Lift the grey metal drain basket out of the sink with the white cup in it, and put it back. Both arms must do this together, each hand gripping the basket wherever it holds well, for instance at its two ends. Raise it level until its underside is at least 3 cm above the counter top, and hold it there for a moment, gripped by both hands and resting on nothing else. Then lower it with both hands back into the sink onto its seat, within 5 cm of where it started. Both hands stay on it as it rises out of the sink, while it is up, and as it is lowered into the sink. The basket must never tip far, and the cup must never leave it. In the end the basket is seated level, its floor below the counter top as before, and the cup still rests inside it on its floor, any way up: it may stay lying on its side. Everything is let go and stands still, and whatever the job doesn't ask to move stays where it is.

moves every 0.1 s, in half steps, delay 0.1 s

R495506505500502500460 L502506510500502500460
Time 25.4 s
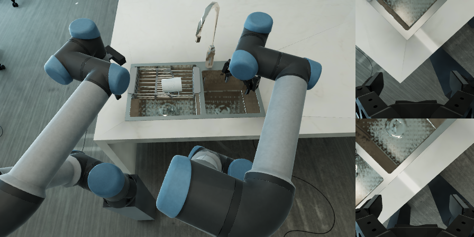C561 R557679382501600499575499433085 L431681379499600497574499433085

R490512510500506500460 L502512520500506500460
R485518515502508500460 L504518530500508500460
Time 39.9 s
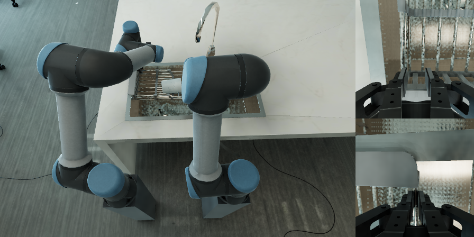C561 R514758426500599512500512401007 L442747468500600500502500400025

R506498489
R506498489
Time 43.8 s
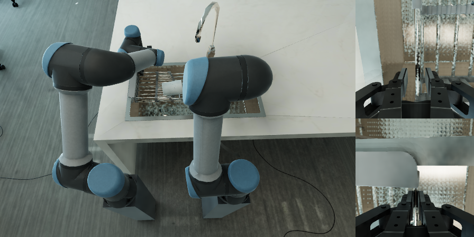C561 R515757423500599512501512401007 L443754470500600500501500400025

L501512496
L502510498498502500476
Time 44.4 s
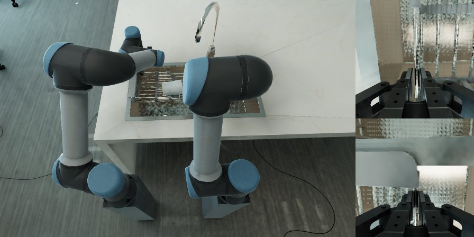C561 R515757424500599512501512401007 L443756469500600500501500400007

L502504498500502500493
L502504498500500500493
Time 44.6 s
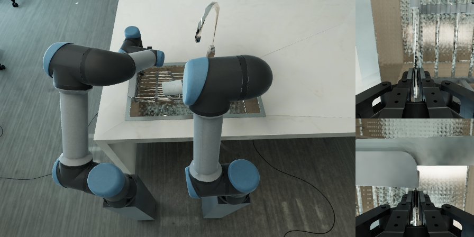C561 R515757424500599512501512401007 L443756470500600500501500400007

L502502498500500500493
L502502498
L502504498
L502504498
L502502498
L502502498
L502502498
L502502498
L502504498
L502502498
L502502498
L502502498
L502502498
R502490500 L502492498
R500478500 L502482498
R500452500 L502454498
R500426500 L502426498
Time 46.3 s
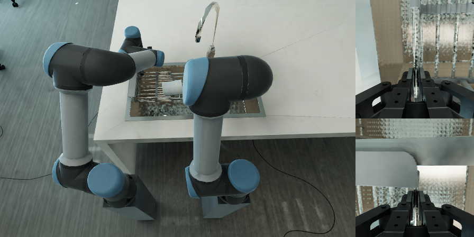C561 R515756423500599512501512401007 L443755469500600500501500400007

R500398502 L502396500
R500378502 L502374502
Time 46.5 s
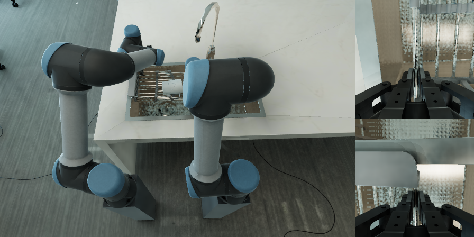C561 R515752423500599511501511401007 L443751469500600499501499400007

R501370504 L502366502
R501370504 L502364502
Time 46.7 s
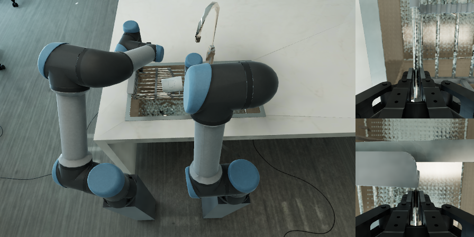C561 R515745423500599511501511401007 L443744469500600499501499400007

R501384504 L502380502
R500400502 L502396502
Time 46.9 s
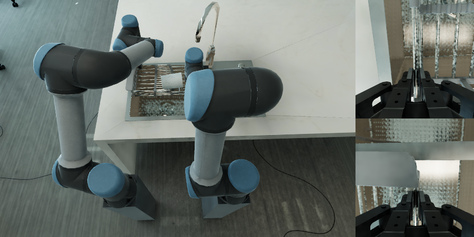C561 R515737423500599511501511401007 L443737469500600499501499400007

R500428502 L502424502
R500452502 L502448502
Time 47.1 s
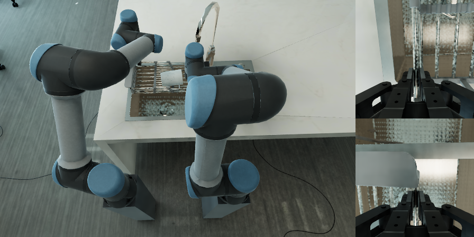C561 R515732423500599511501511401007 L443731469500600499501499400007

R500472502 L502466502
R501482504 L503478504
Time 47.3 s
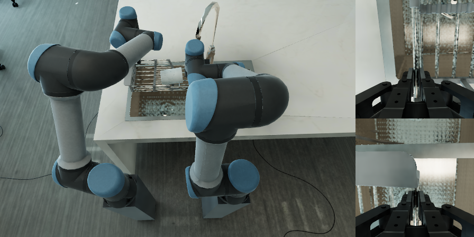C561 R515729423500599511501511401007 L443729469500600499501499400007

R501490504 L503484504
R501496504 L502492502
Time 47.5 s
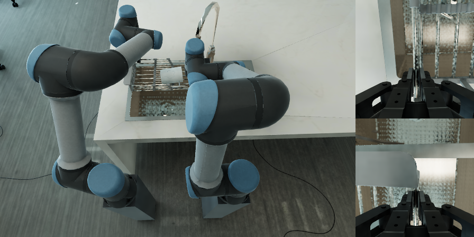C561 R515728423500599512501512401007 L443728469500600500501500400007

L502496502
hold
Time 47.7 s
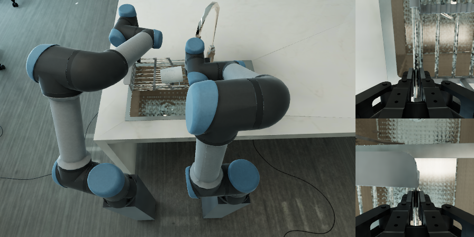C561 R515728423500599512501512401007 L443727469500600500501500400007

hold
hold
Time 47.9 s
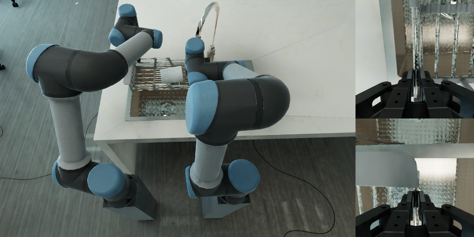C561 R515728424500599512501512401007 L443727469500600500501500400007

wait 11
R500514500 L502514500
R500526500 L502526500
R500538500 L502536500
R500546498 L502548498
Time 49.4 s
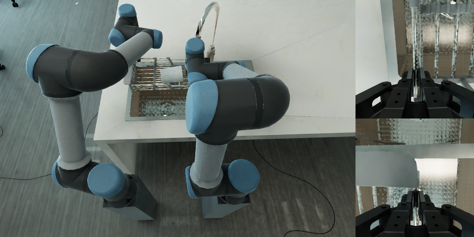C561 R515729424500599512501512401007 L443727470500600501501501400007

R499552496 L502556498
R499554496 L502560498
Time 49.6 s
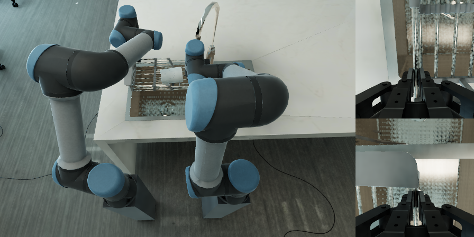C561 R515732424500599513501513401007 L443729470500600501501501400007

R499556496 L501562496
R499556496 L501562496
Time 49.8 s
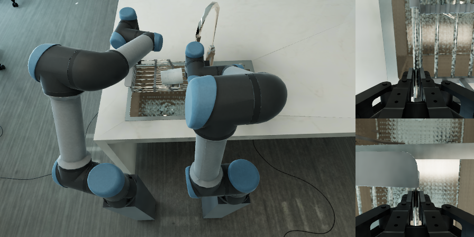C561 R515735424500599513501513401007 L443732470500600501501501400007

R499556496 L501562496
R499556494 L501564496
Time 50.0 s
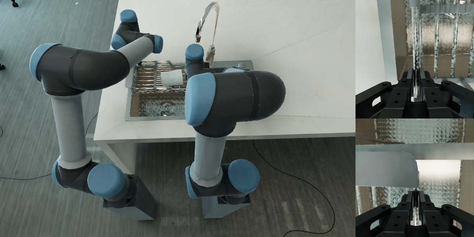C561 R515738424500599513501513401007 L443735470500600501501501400007

R499556494 L501564496
R499554494 L501564496
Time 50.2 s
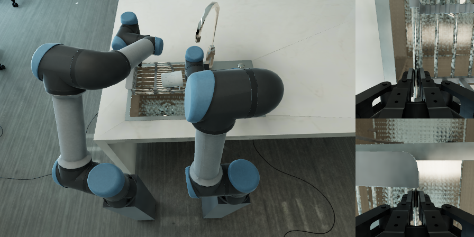C561 R515740424500599513501513401007 L443738470500600501501501400007

R499552494 L501560496
R499550494 L501558494
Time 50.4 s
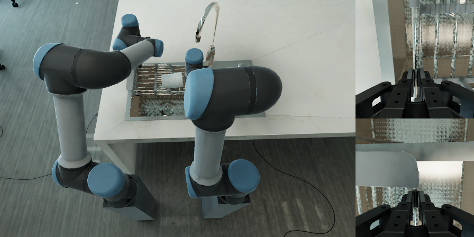C561 R515743424500599513501513401007 L443741470500600501501501400007

R499546494 L501554494
R499544494 L501550494
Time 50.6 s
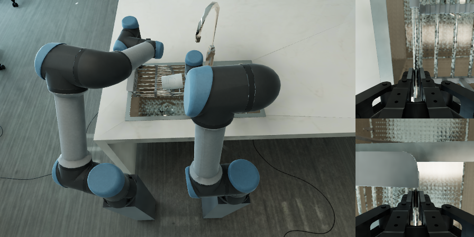C561 R515746424500599513501513401007 L443743470500600501501501400007

R499540494 L501548494
R499536494 L501544494
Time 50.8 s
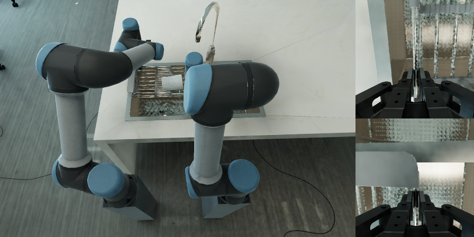C561 R515748424500599513501513401007 L443745470500600501501501400007

R499532494 L501540494
R499528494 L501538494
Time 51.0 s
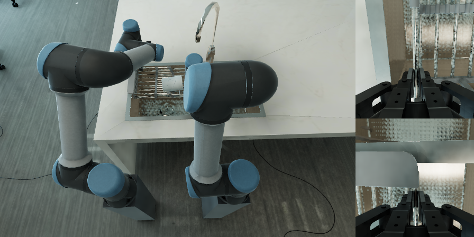C561 R515750424500599513501513401007 L443747470500600501501501400007

R499526494 L501536494
R499526494 L501534494
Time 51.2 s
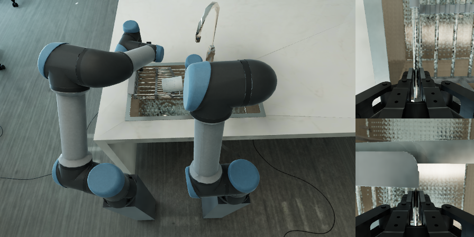C561 R515751424500599513501513401007 L443748470500600501501501400007

R499524494 L501532494
R499522494 L501532494
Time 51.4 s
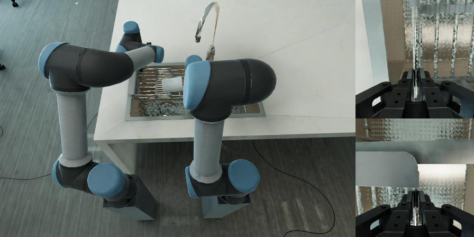C561 R515752424500599513501513401007 L443749470500600501501501400007

R499522494 L501530494
R499520494 L501528494
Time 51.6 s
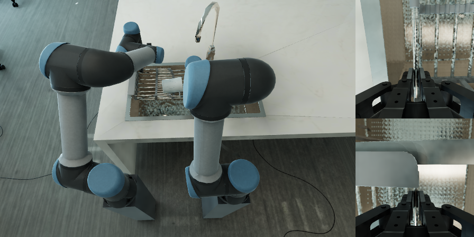C561 R515753424500599513501513401007 L443750470500600501501501400007

R499518494 L501528494
R499518494 L501526494
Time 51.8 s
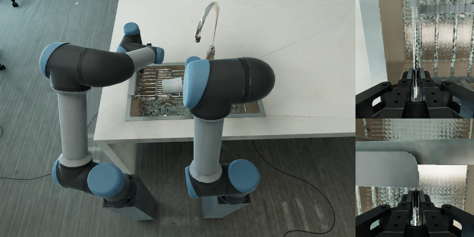C561 R515754424500599513501513401007 L443751470500600501501501400007

R499516494 L501526494
R499516494 L501524494
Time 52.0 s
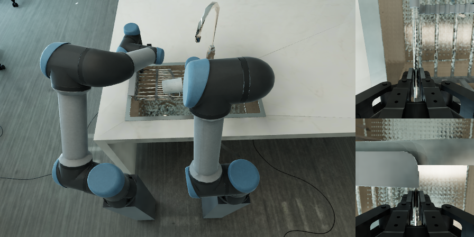C561 R515754424500599513501513401007 L443751470500600501501501400007

R499516494 L501524494
R499516494 L501524494
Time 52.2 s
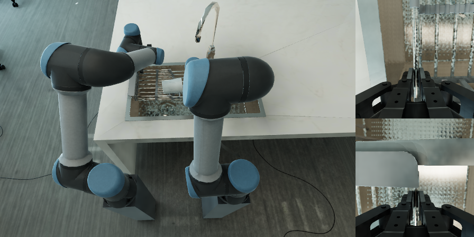C561 R515755424500599513501513401007 L443752470500600501501501400007

R499514494 L501524494
R499514494 L501524494
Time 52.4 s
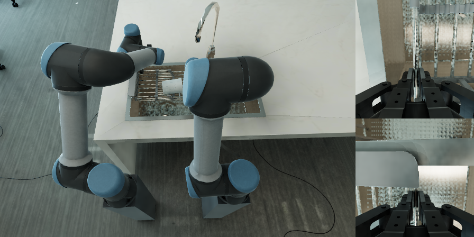C561 R515755424500599513501513401007 L443752470500600501501501400007

R499514494 L501524494
R499514494 L501524494
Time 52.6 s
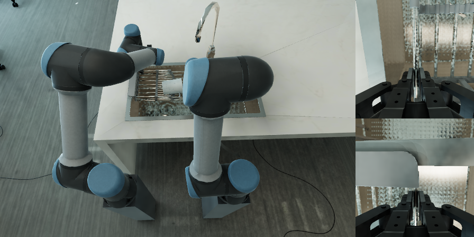C561 R515756424500599513501513401007 L443753470500600501501501400007

R499514494 L501524494
R499514494 L501524494
